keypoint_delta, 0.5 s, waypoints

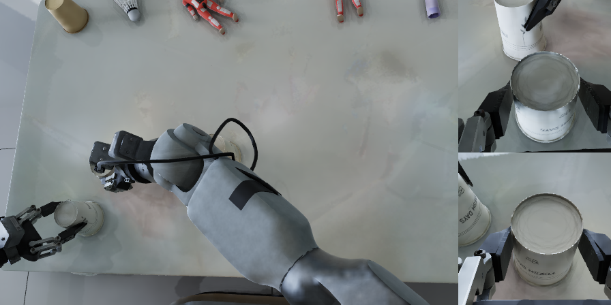R -460 791 221, -76 63 17, 22 0 98, 57. L -526 793 126, 58 63 52, 67 0 -74, 57. Camera 851, -24 93 27, 97 25 0

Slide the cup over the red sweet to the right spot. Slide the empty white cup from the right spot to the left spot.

R538463493496500482504500518 L508500500498500502504500496
